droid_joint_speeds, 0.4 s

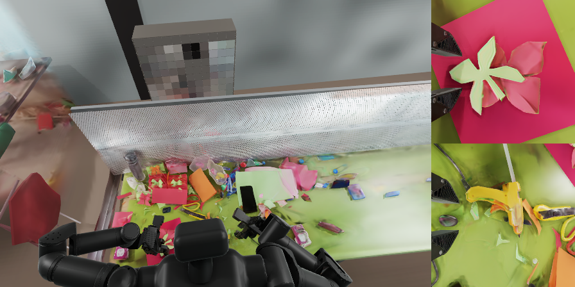R joints 15 -50 9 -156 -13 83 35, 272 -171 63, 23 39 -89, 85 -52 -1, 39. L joints 86 106 47 -138 134 23 62, 197 237 24, -1 1 -100, -12 -99 0, 47. Camera -117 -53 1264, 63 -2 -77, -7 -100 -3

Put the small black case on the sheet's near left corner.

[0.00, 0.00, 0.00, 0.00, 0.00, 0.00, 0.00, 0.65, -0.27, -0.02, 0.19, 0.02, 0.43, 0.11, 0.17, 0.51]
